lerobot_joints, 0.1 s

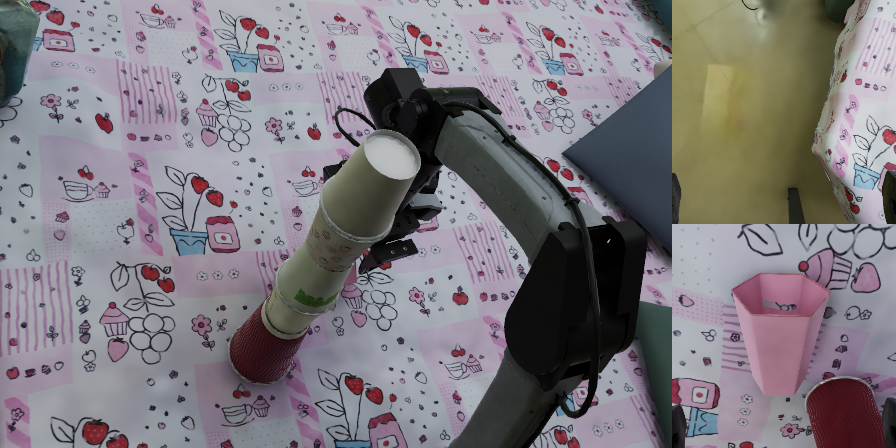R joints -12 107 89 -72 -6 81, 347 -288 130, 3 11 -99, -100 5 -2, 97. L joints 14 76 98 -84 6 10, 269 277 322, 46 1 -89, 3 -100 0, 98. Camera 76 199 846, 32 -53 -79, -50 -80 33
{"right_j1.pos": -12.3, "right_j2.pos": 107.2, "right_j3.pos": 89.2, "right_j4.pos": -71.5, "right_j5.pos": -6.3, "right_j6.pos": 80.6, "right_grip.pos": 98, "left_j1.pos": 13.8, "left_j2.pos": 76.0, "left_j3.pos": 97.6, "left_j4.pos": -84.5, "left_j5.pos": 5.8, "left_j6.pos": 10.4, "left_grip.pos": 100}

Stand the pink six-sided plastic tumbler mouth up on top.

{"right_j1.pos": -12.1, "right_j2.pos": 108.8, "right_j3.pos": 88.1, "right_j4.pos": -70.6, "right_j5.pos": -7.0, "right_j6.pos": 82.3, "right_grip.pos": 100, "left_j1.pos": 13.8, "left_j2.pos": 76.0, "left_j3.pos": 97.6, "left_j4.pos": -84.5, "left_j5.pos": 5.8, "left_j6.pos": 10.4, "left_grip.pos": 100}
